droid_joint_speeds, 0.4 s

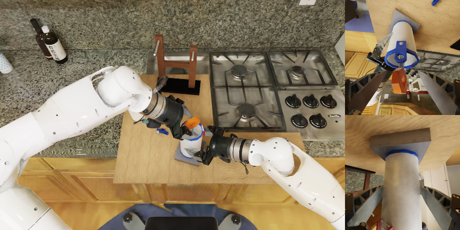R joints 118 16 -126 -123 -117 -23 -27, 414 -36 114, 39 82 -43, -90 43 0, 75. L joints -43 -49 31 -100 88 -35 40, 418 -39 210, 12 -65 -75, 98 19 -1, 72. Camera -3 -2 877, 57 4 -82, 3 -100 -3

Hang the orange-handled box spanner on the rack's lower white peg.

[0.00, 0.00, 0.00, 0.00, 0.00, 0.00, 0.00, 0.60, -0.19, 0.15, -0.07, -0.49, -0.92, -0.31, -1.22, 0.14]
